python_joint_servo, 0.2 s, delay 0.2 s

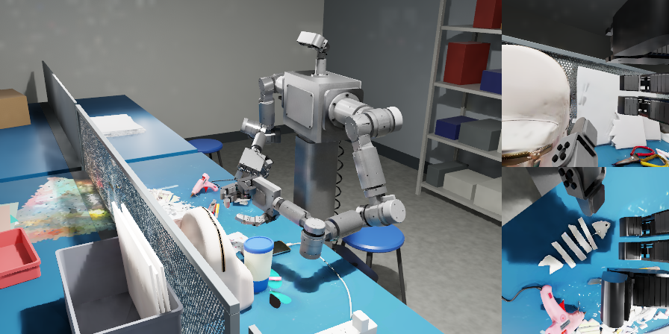R joints -98 74 -161 132 158 49 -6, 265 -99 74, 6 -23 -97, -88 -47 6, 32, tips -60 -70 134, -66 -108 131, -42 -126 131, -5 -90 65. L joints -83 -63 -111 89 -125 -87 -7, 480 341 202, 93 19 -32, 35 -77 53, 43, tips -58 84 127, -63 131 123, -41 159 128, -11 105 32. Camera 904 1675 855, -32 -88 -34, -94 34 0
right.servo_j([-1.714, 1.298, -2.806, 2.311, 2.753, 0.847, -0.102])
right.gripper.move(0.032)
right.move_thumb(-0.060, -0.070, 0.134)
right.move_index(-0.066, -0.108, 0.131)
right.move_middle(-0.042, -0.126, 0.131)
right.move_ring(-0.005, -0.090, 0.065)
left.servo_j([-1.452, -1.098, -1.930, 1.549, -2.175, -1.527, -0.118])
left.gripper.move(0.043)
left.move_thumb(-0.058, 0.084, 0.127)
left.move_index(-0.063, 0.131, 0.123)
left.move_middle(-0.041, 0.159, 0.128)
left.move_ring(-0.011, 0.105, 0.032)

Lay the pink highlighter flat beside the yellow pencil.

right.gripper.move(0.034)
right.move_index(-0.065, -0.108, 0.131)
right.move_middle(-0.042, -0.126, 0.130)
left.servo_j([-1.462, -1.287, -1.738, 1.529, -2.303, -1.128, -0.067])
left.gripper.move(0.045)
